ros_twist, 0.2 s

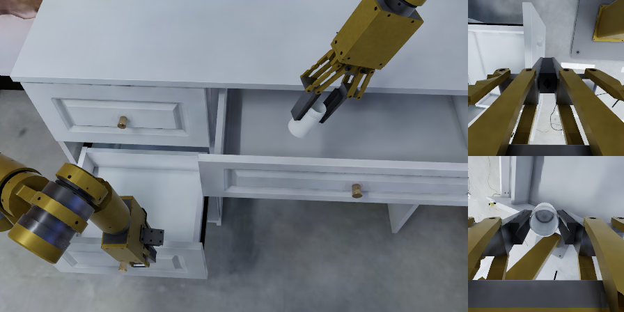R 480 -126 57, -11 39 -92, 24 -88 -40, 37. L 296 166 -183, 11 -4 -99, -99 -5 -11, 0. Camera 9 -16 649, 54 3 -84, 5 -100 0

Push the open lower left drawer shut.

right_twist: {linear: {x: 0.108, y: -0.251, z: -0.032}, angular: {x: -0.78, y: -0.20, z: -0.01}}
right_gripper: {position: 0.000}
left_twist: {linear: {x: 0.046, y: -0.002, z: -0.201}, angular: {x: 0.14, y: -0.05, z: -0.10}}
left_gripper: {position: 0.000}
